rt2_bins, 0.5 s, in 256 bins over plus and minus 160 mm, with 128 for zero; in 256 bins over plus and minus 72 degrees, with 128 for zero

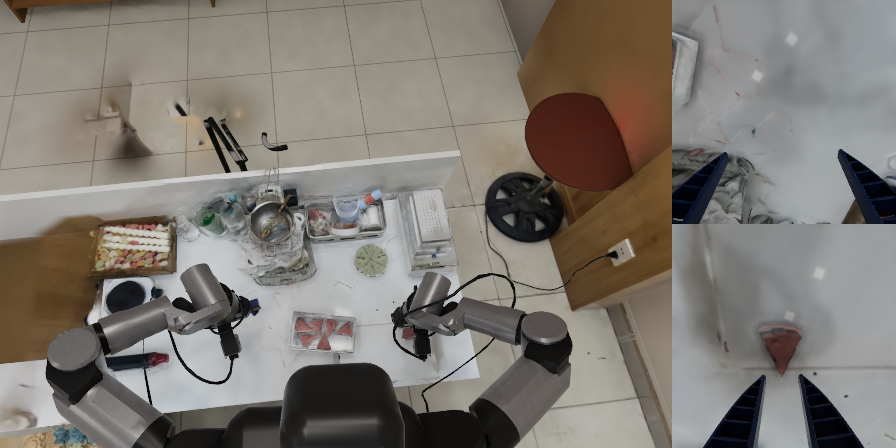R 310 -249 48, 0 0 -100, -5 100 0, 31. L 326 240 137, 0 0 -100, -28 96 0, 102. Camera 77 -20 1347, 39 -2 -92, -5 -100 0

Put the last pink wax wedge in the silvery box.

0 129 129 106 128 128 127 190 128 128 128 128 128 128 0
